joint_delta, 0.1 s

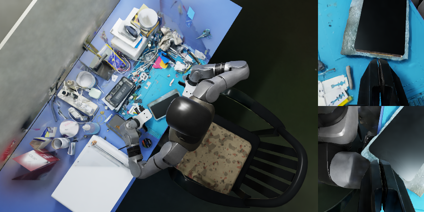R joints 42 -60 0 -40 -2 -5 55, 48 -119 32, -3 67 -74, 100 7 3, 0. L joints -36 51 -45 -14 -8 12 -73, 165 33 31, -32 -62 -72, -89 46 0, 0. Camera 96 91 1228, 4 -10 -99, -89 -46 1

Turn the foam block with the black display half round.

R355472536493554609557500 L544526491412498509515500
